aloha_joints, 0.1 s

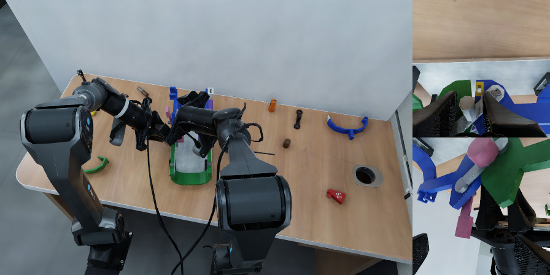R joints 13 84 -45 79 37 65, 312 70 164, 43 72 -55, -90 40 -18, 90. L joints 15 98 -54 -45 61 -59, 309 102 75, 16 -60 -78, 98 21 4, 28. Camera -178 -117 807, 56 11 -82, 20 -98 1
[0.254, 1.716, -0.934, -0.784, 1.069, -1.021, 0.31, 0.230, 1.473, -0.782, 1.379, 0.638, 1.130, 0.99]

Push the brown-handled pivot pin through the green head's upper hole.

[0.268, 1.700, -0.950, -0.770, 1.094, -1.044, 0.41, 0.230, 1.473, -0.782, 1.379, 0.638, 1.130, 0.99]
